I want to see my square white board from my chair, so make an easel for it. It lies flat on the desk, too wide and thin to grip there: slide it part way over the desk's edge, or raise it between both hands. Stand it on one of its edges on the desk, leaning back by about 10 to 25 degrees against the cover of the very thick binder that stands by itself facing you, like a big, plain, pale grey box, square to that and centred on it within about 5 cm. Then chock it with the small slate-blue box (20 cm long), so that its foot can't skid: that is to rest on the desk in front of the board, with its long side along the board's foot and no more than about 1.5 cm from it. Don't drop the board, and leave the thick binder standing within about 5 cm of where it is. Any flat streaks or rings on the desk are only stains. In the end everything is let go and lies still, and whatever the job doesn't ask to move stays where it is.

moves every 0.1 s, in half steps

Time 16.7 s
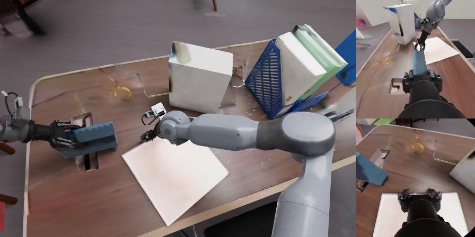C561 R493716348473590534580501560090e589604296 L439685326568570521530500405055e365610224

R529510464e521482490
R540510448e532478485
R548510436
R533510452
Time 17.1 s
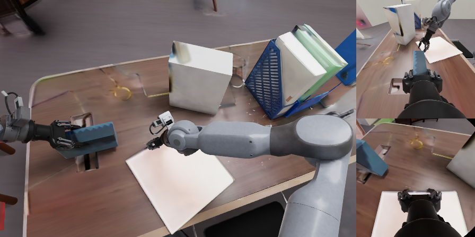C561 R500716340473590535580501560090e596602293 L439685326568570521530500405055e365610224

R531510451
R540510440
R534510453
R533510452
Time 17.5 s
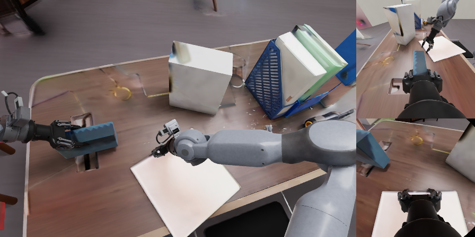C561 R505716332473590535580501560090e602601289 L439685326568570521530500405055e365610224

R543510440
R533510452
R532510449
R538508444
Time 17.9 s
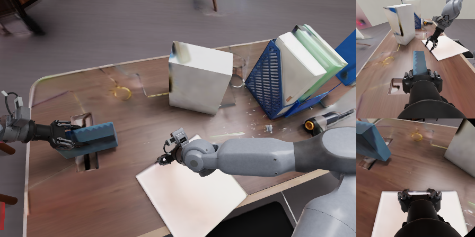C561 R512716324473590535580501560090e608600285 L439685326568570521530500405055e365610224

R534508450
R524508461
R525508464
R518478473
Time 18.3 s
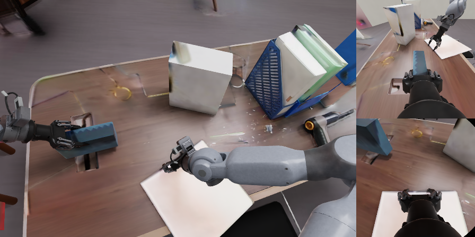C561 R517716318474590534580501560090e613600281 L439685326568570521530500405055e365610224

R510448485
R500456500e517490482
R498482503e511504491
hold
